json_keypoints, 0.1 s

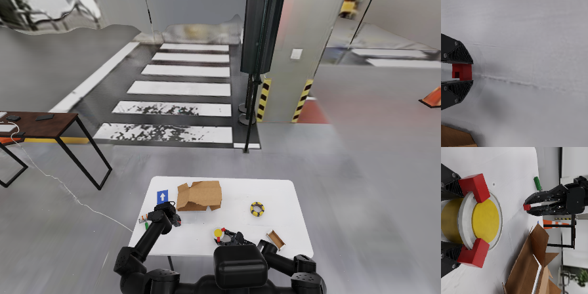R 383 66 19, 40 86 -31, 91 -42 1, 58. L 454 337 30, 5 -23 -97, 99 16 2, 25. Camera -52 58 1299, 70 1 -71, 3 -100 2
{"right": {"points": [334.9, -37.7, 56.0, 347.7, 82.1, 18.7, 418.3, 49.5, 19.4]}, "left": {"points": [447.2, 364.7, 147.0, 475.7, 341.0, 30.6, 431.3, 333.6, 30.0]}}

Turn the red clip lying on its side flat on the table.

{"right": {"points": [334.8, -37.6, 56.1, 353.5, 79.5, 18.9, 412.3, 52.4, 19.4]}, "left": {"points": [443.0, 352.7, 155.2, 470.2, 338.1, 37.9, 435.9, 335.3, 35.4]}}
